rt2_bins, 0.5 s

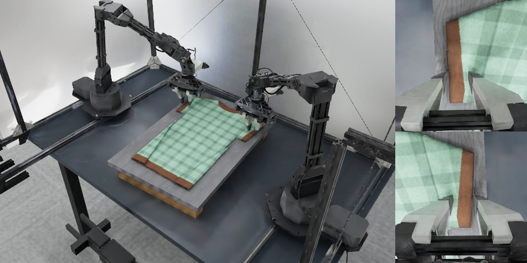R 180 -161 103, 0 0 -100, -3 -100 0, 27. L 155 150 104, 1 0 -100, 17 -99 0, 28. Camera -827 -729 989, 60 50 -62, 64 -77 0

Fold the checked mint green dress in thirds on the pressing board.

0 128 128 125 128 128 128 154 128 128 125 128 128 128 156
